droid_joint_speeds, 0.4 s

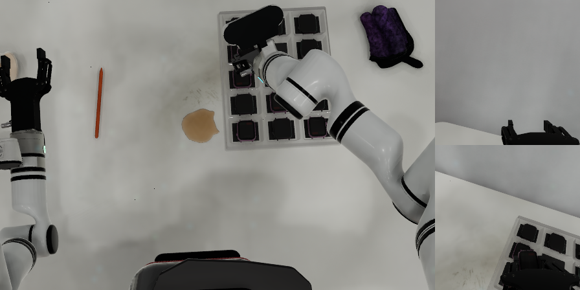R joints 49 111 -121 -55 28 48 26, 505 -96 58, 51 15 -85, 36 -93 5, 38. L joints -22 -119 157 11 -85 72 -13, 484 317 141, 100 7 -1, 7 -98 19, 62. Camera 96 -9 1033, 23 -1 -97, -6 -100 0

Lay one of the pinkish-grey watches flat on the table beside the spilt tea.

[0.05, -0.05, -0.21, -0.05, 0.41, -0.18, -0.69, 0.60, 0.00, 0.00, 0.00, 0.00, 0.00, 0.00, 0.00, 0.00]
